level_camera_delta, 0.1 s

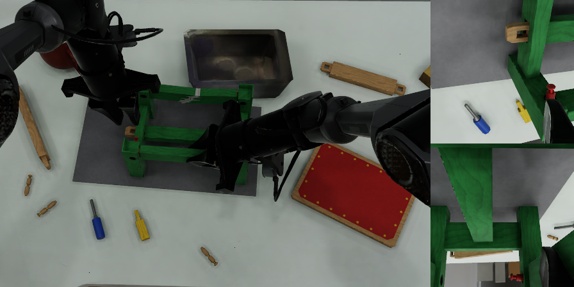R -29 866 358, -70 71 6, -8 0 -100, 14. L -137 818 407, 21 96 -21, 97 -23 -8, 21. Camera 955, 0 92 40, 100 0 0

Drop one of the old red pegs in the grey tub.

R500500500500500500486 L500506504498502498499
